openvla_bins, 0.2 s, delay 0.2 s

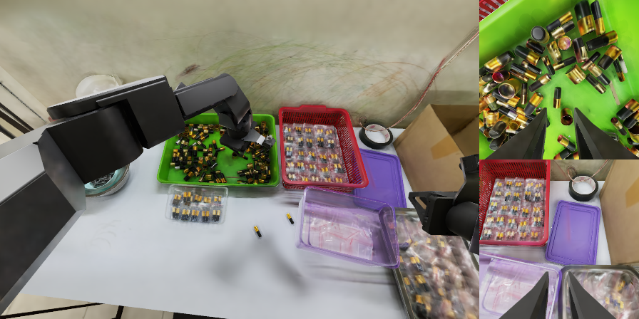R 367 77 435, 3 -20 98, 100 3 -2, 20. L 9 -27 651, 13 55 83, -51 75 -42, 29. Base. Camera 593, 0 -50 -86

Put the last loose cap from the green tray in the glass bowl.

128 128 128 128 128 128 55 130 130 128 127 129 129 75 128 128 128
